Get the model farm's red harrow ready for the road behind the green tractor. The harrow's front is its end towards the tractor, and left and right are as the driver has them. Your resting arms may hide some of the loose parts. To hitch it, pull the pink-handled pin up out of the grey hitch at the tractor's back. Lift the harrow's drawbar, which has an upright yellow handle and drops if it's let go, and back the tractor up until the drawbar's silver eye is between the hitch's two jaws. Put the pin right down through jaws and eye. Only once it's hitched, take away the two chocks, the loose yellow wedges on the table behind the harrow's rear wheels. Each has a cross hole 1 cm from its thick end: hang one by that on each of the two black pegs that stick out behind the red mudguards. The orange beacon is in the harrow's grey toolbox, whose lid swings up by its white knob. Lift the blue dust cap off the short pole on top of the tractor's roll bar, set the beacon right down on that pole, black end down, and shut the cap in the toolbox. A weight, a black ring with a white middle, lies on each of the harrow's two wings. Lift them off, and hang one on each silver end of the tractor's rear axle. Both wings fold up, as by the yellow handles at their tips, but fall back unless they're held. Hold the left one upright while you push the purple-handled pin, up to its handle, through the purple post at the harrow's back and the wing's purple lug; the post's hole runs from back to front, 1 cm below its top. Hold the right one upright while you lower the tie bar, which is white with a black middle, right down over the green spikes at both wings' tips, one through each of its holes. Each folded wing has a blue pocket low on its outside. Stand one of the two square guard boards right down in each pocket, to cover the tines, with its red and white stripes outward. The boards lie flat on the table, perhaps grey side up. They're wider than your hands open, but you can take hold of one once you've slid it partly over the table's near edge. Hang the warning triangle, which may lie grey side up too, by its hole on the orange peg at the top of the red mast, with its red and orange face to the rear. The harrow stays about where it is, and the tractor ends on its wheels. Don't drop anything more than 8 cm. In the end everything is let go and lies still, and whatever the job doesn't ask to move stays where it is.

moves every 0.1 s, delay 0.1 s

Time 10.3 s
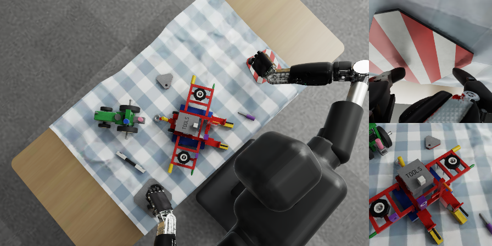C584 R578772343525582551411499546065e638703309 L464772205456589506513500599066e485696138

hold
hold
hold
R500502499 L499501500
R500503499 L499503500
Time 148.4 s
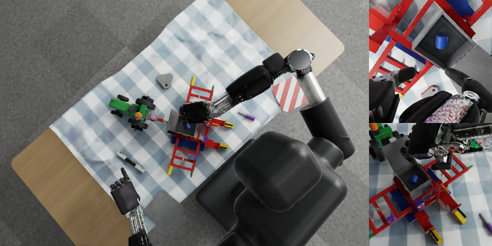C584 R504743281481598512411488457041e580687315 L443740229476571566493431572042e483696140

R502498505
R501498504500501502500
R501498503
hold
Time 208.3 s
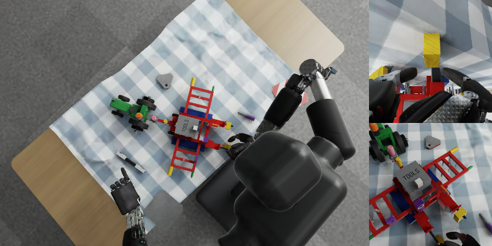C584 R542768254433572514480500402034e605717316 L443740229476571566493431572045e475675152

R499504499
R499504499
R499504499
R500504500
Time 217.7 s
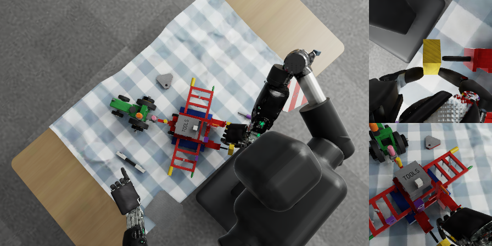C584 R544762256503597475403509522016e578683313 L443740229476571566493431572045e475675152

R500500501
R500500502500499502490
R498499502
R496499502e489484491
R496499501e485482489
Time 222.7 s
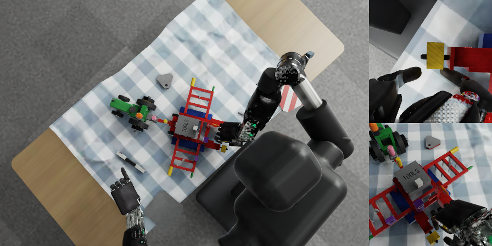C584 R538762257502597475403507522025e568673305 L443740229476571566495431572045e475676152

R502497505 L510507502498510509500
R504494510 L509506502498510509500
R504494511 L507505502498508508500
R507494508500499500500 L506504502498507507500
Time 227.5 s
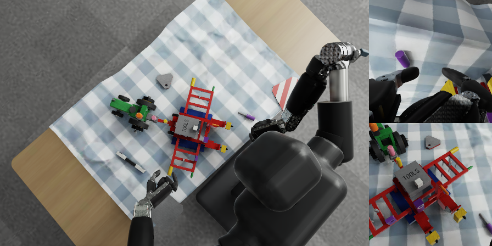C584 R566762270458588523447497416032e606680318 L480754228512574566599495488045e472681157

R501501502503497501500e524509500 L504500501500504502500
R502501503503498501500 L505501500500505502500
R502501503503497502500 L505501500499505501500
R502501503503497502500 L504501500499505501500
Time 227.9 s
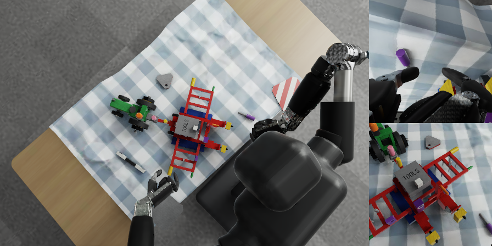C584 R566762271455586524451499413032e611682318 L481754228514575565598497483045e472681157

R502501503503497502500e518506498 L504501500500505502500
R502501503503497502500e522507498 L504501500500504502500
R502501503503498501500 L505500501500504501500
L503500501500503501500
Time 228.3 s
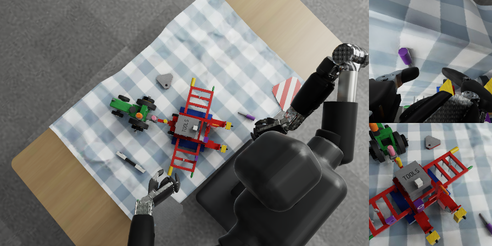C584 R567763271451583525456501410032e616684317 L483755228516576564597500476045e472681158

Re505501499
Re505501499
hold
hold
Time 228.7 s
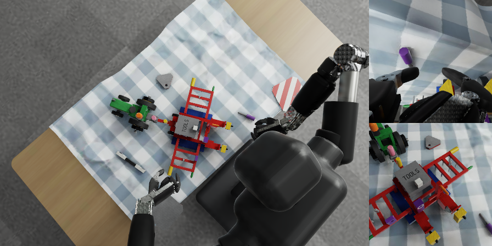C584 R567763272451583526456502410032e617684317 L483755228516576563597500475045e471681158

hold
hold
hold
hold
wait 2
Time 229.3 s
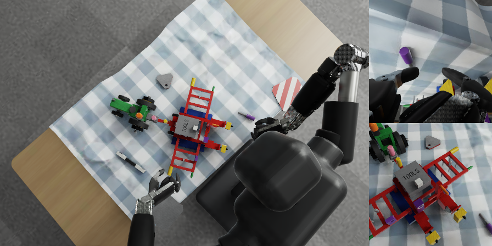C584 R567763272451583526456502410032e618684317 L483755228516575564597500475045e471681159

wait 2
R500502506500500500496 L500503501500500500485
R500505511 L500507502500500500485
R500506513 L500508502499500500494
R500506512e515503496 L500508501
R500505512e516504496 L499508501
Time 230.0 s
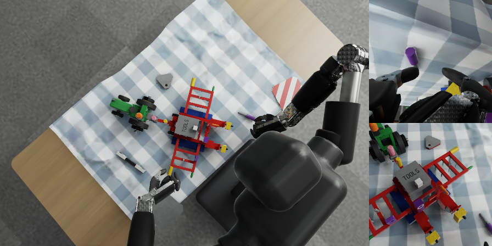C584 R567765276451583526456502410032e620684316 L484757229517575563597500474030e471683160

R500503508 L499506500
R499504506500500500494 L500505500
R499505506499500500494 L500505500
R499506506 L500505500
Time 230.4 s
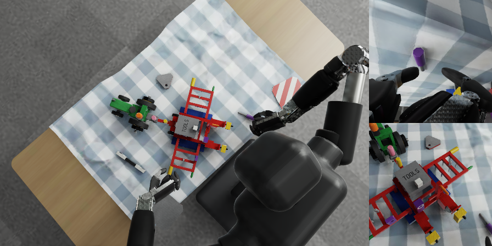C584 R567766279451583526456502410030e623685316 L484759230517576563597500474030e470684161

R499506505 L499505500e498499506
R500505504 L499505500e498499507
R500505503e503504500 L499503502
R500504503e503504500 L500503502
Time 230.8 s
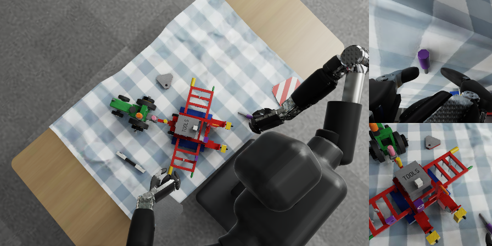C584 R566769282451583526456502410029e623685316 L484761230517576563597500474030e470684163

R500503503 L499502501
R500503503 L499502500
R500503502 L499502500
R500503500
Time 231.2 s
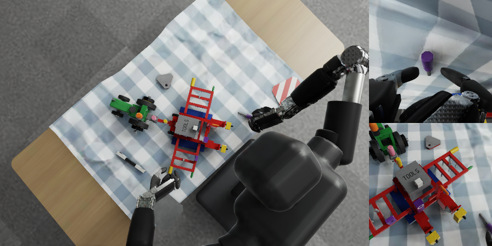C584 R566770283451583526456502410029e623686316 L484761230517576563597500474030e469685164

R500504499
R500504499
R500504499
R499504499 Le499496504
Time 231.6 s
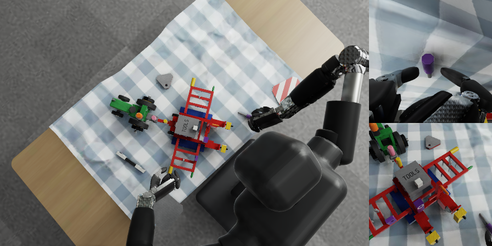C584 R566771284451583526456502410029e622687316 L484761230517576563597500474030e469685164

R499504499 Le499496505
R500504499 L500499502
R500504499
R500505499
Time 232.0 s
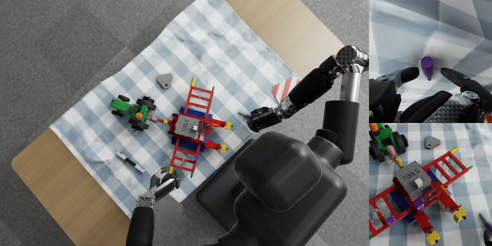C584 R566772284451583526456501410029e621688317 L483761230517576563597500475030e469684165

R500505500
R500503499
R500501499500499500474 L500499500501500500473
R500500499500499500474 L500499500500500500473
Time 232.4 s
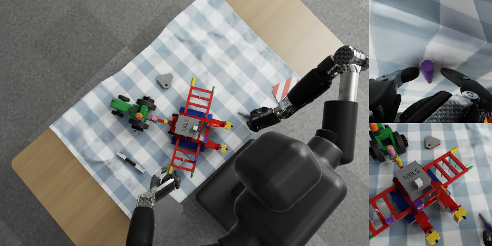C584 R566774284451583526456502410022e620689317 L484762230517576563597500475022e469684165

R500500499500500500490 L500500500500500500491
R500500499500500500490 L500500500500500500491
R500500499500500500490 L500500500500500500491
hold
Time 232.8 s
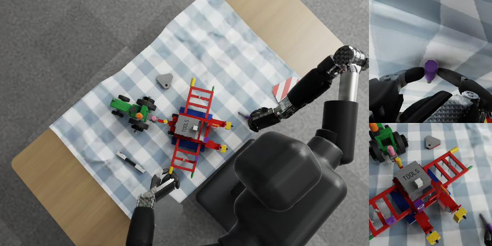C584 R566774284451583526456502410014e620688317 L484762230516576563597500475014e469684165

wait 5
R500495500 L500494500497500501491
R500489500 L500488500494500501491
R500487501 L500485501493500502491
R498486500 L500486502494500502491
R497486499 L500487503495500502491
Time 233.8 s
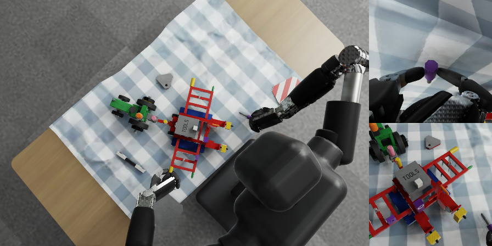C584 R566770283451583526456502410014e623686316 L484758230515581556597500475014e470681164

R496485499501501500490 L500487504495500502491
R496485499 L500486504495500502491
R496485499500501499490 L500486504495500502491
R496487500 L500487504496500501491
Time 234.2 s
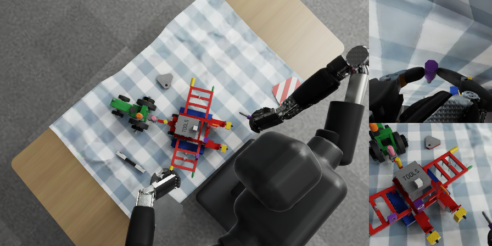C584 R565764282452584526456503410014e626684314 L484753231513587548597500475014e470678163

R494487499501500499490 L500489505496500501491
R494486498502501499490 L500490505496500502491
R493486497 L500491505496500502491
R493486497501501499490 L500490506497500501491
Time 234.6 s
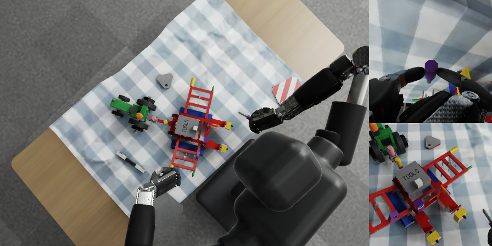C584 R563759281454584528455505411014e628682313 L484749232511590542597499475014e470676164

R493486498 L500490506497500501491
R493486497501501499490 L501490506496500502491
R493487497502501498490 L501491506496500502491
R493487497 L500491506497500501491
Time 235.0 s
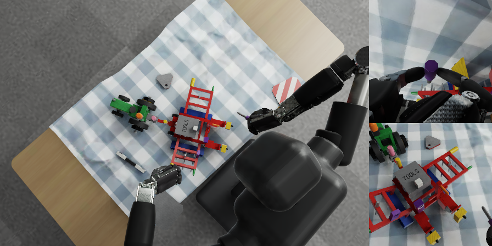C584 R560754280457585530454508412014e628681313 L485746234510593536597499475014e470675165

R493488496e501503500 L501492507497500501491
R493489495501500500490e499504501 L501492507497500502491
R493489494501500499490 L501492508497500502491
R492489492 L501491508497500502491
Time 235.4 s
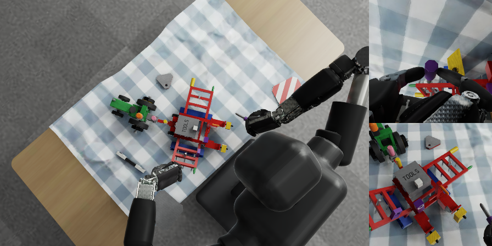C584 R557749278458585531454510412014e627681314 L485743236508595530597499475014e470675166

R492488493501499500490 L501491509496500501491
R492488493501498499490 L501491509496501501491
R492488493 L502492509497501502491
R493490494 L502492508498500502491
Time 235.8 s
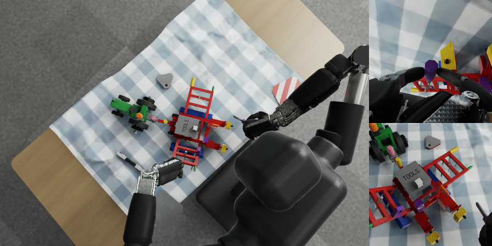C584 R555745275459585532455511411014e623681315 L486740238507597523597499475014e469674169

R492494492501498501490 L502493508497500501491
R491496490501496502490 L502493509496500501491
R490496488500495502490 L502493510496501501491
R490497489500495502490 L502493510496501501491
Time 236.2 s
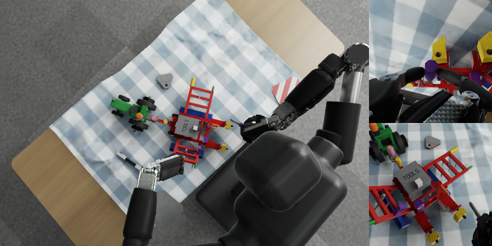C584 R551742272456585531459512410014e618682316 L486738240505599517597499475014e469674172

R490497489500496502490e487508504 L503493510496500502491
R490497490500496502490e487509504 L503493510497500502491e500491514
R491498489499496502490 L503493510497501501491e501490515
R494498493500497502490 L502495508498501501491
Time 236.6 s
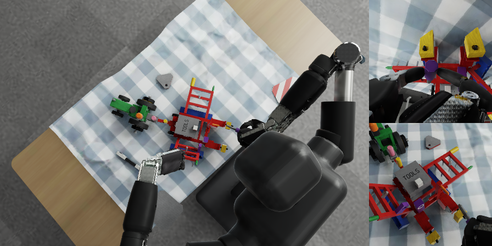C584 R548741267452583528464510407014e612684318 L487735244503599510597500476014e469672177

R493501493500497503490 L502496508497501501491
R491504492499496503490 L503496509495500501491
R491507491499496503490 L503495511495500502491
R490506492499496503490 L503495512495501502491e503489520
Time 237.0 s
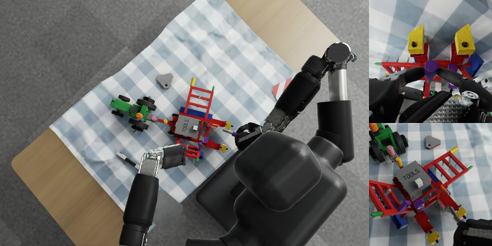C584 R544742264447581524469508405014e607686319 L488734247501600503597499475014e469671182

R491506492499495503490 L503496512496501501491e505487521
R491506492499496503490 L503496511496501502491
R493506493499497502490 L503497509496500502491
R492505495499497502490 L503498509496500502491
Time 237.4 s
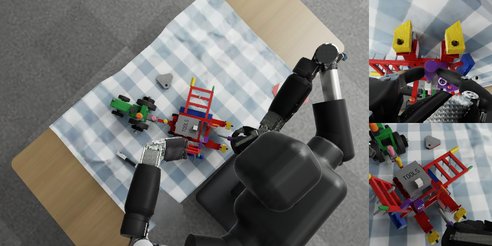C584 R541744260442579520475506403014e601689319 L489732250500600496597500475014e470667189

R492504496499497502490 L503498509496500501491e507488518
R493503497 L503499508497501501491e508486518
R493503498500499501490 L502499507497501501491
R493503498500499502490 L502500507497501501491
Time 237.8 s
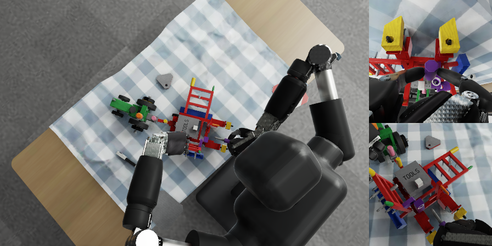C584 R538746258440578517478505403014e598691319 L489731254498600491597500475014e472664195

R495503498499498501490e498507500 L502500506
R496503498e499507500 L502500505498500501491e508489513
R495502499499499501490 L502500504497500501491e510487514
R495501499 L501500504497501501491
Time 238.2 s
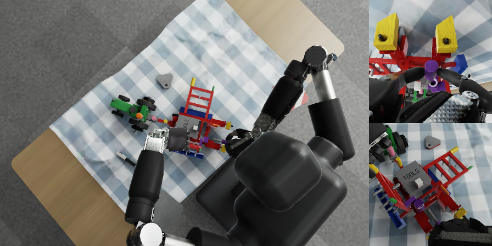C584 R536747258438577515480504402014e596693319 L490730256497599487597499476014e474662199

R496501499500499501490 L501500504
R496501498 L502500504499500501491
R496501499500499501490 L501500503498500501491e507492510
R497501500 L501500502e508491510
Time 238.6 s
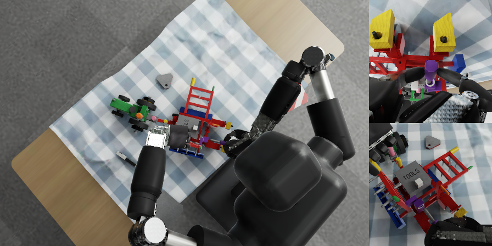C584 R534747257437576514482504402014e594693319 L490730257497599485597500475014e476660202

L501500503
L501501504499501501491
L502501504498500501491
L502501504
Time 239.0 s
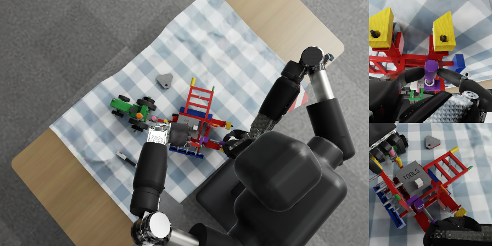C584 R534748257437576514482504402014e594693319 L491730258496598483597500475014e478658206

L501501504498500501491e508495511
L501501504497501500491e509494512
L501501504
L501501502
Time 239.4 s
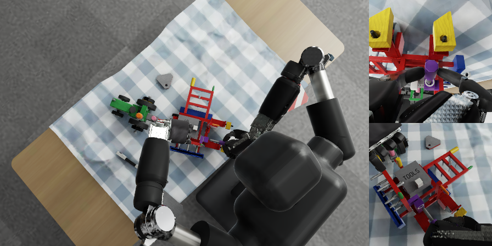C584 R534748257437576514482504402014e594694319 L491730260496598480597499475014e480657209

hold
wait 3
R499500499
R497500497
R496499498
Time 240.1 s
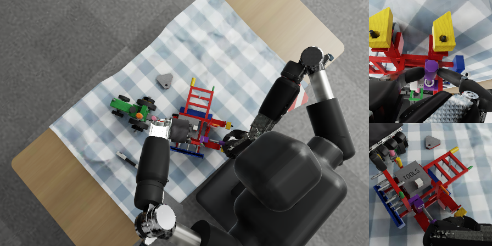C584 R533748257437576514482504402014e594694319 L491730260495598480597499475014e480657210

R495498500
R496499500
R497500498
R498501499
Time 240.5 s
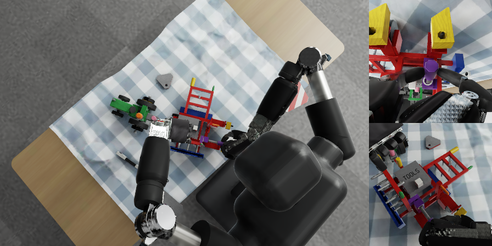C584 R532748256437576514482504402014e592694318 L491730260495598480597499475014e480657210

R499501500
R499501501
R499502502
R499501502
